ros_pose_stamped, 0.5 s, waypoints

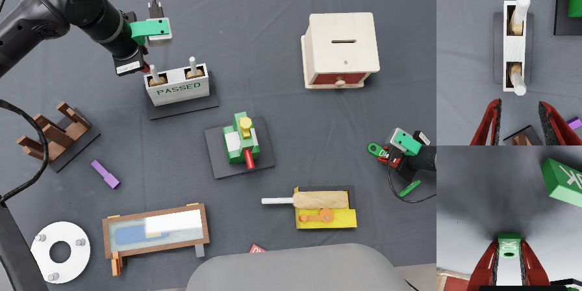R 338 -365 12, 32 41 -85, -78 62 0, 24. L 548 170 236, 1 -24 -97, -100 -8 0, 31. Camera 211 64 921, 22 -3 -98, -12 -99 0
right_pose: {position: {x: 0.3382, y: -0.3651, z: 0.0121}, orientation: {x: -0.417, y: 0.868, z: 0.118, w: 0.243}}
right_gripper: {position: 0.0241}
left_pose: {position: {x: 0.5485, y: 0.1704, z: 0.2358}, orientation: {x: 0.729, y: -0.673, z: 0.088, w: 0.084}}
left_gripper: {position: 0.0313}

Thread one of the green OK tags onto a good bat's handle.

right_pose: {position: {x: 0.3369, y: -0.3673, z: 0.0299}, orientation: {x: -0.418, y: 0.870, z: 0.116, w: 0.237}}
right_gripper: {position: 0.0002}
left_pose: {position: {x: 0.5485, y: 0.1704, z: 0.2357}, orientation: {x: 0.729, y: -0.673, z: 0.088, w: 0.084}}
left_gripper: {position: 0.0317}
